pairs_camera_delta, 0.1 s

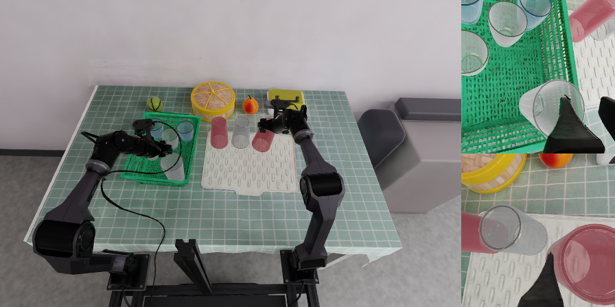R 159 -106 1004, -24 2 97, 97 3 24, 69. L -233 -11 865, 37 8 92, 93 -4 -37, 34. Camera 926, 3 -56 -83

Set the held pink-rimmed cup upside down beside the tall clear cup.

R: position x=-4 y=-13 z=+17 rotation rx=+5.2 ry=+4.2 rz=-5.5 grip=-16 | L: position x=-10 y=+6 z=+10 rotation rx=+3.8 ry=-4.3 rz=+6.6 grip=+1
